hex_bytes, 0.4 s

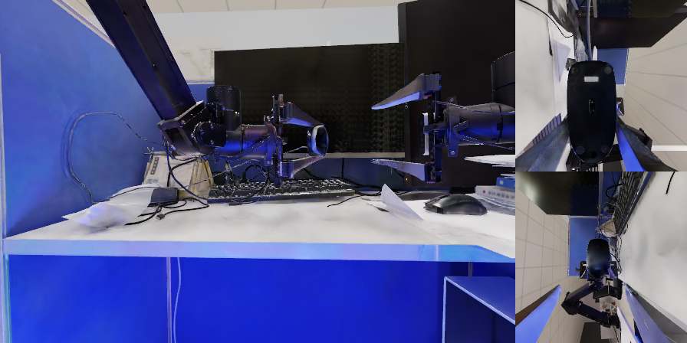R 214 -48 413, -84 5 55, 4 100 -3, 87. L 113 -37 446, 99 0 16, -1 -100 3, 59. Camera 119, 0 4 100, 100 0 0

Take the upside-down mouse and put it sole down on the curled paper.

80183C8DA8257FB82D0008187F87F780C81B7EE747
